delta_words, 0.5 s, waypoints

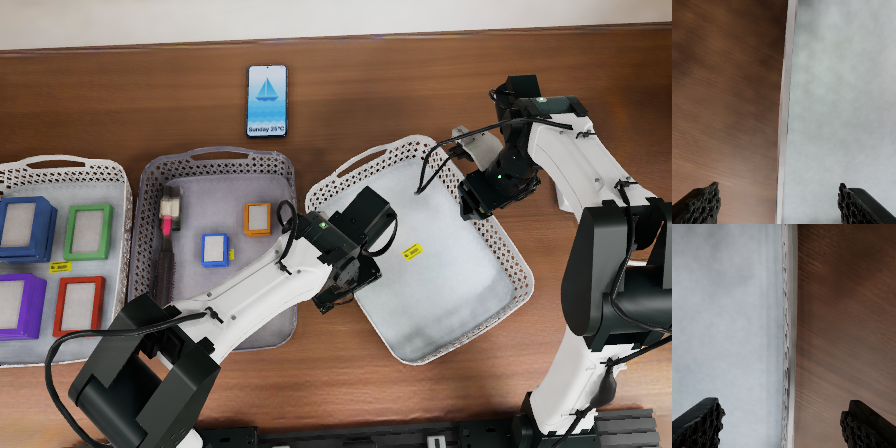R 235 835 356, -12 99 -4, 85 12 51, 54. L 12 833 226, 14 99 10, 85 -17 50, 54. Camera 905, 0 93 36, 100 1 0

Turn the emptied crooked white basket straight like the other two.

R left 1 down 13 away 1 tipnear 2 close 13 L right 2 down 18 away 1 tipnear 2 tipleft 1 close 13
